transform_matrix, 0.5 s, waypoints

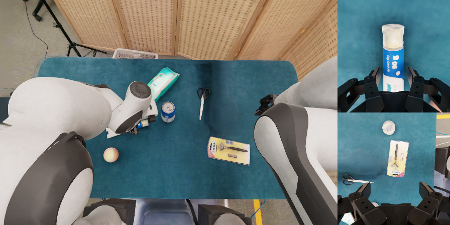R 341 -259 326, 2 0 -100, -100 1 -2, 85. L 411 192 27, -8 25 -97, -95 -31 0, 48. Camera 166 14 863, 36 1 -93, 6 -100 1
right matrix: -0.006 -1.000 0.023 0.341 -1.000 0.006 0.005 -0.259 -0.005 -0.023 -1.000 0.326; gripper: 0.085
left matrix: 0.300 -0.950 -0.083 0.411 -0.917 -0.311 0.247 0.192 -0.261 0.002 -0.965 0.027; gripper: 0.048

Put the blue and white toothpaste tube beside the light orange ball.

left matrix: 0.294 -0.952 -0.082 0.412 -0.920 -0.305 0.246 0.192 -0.259 0.003 -0.966 0.031; gripper: 0.000
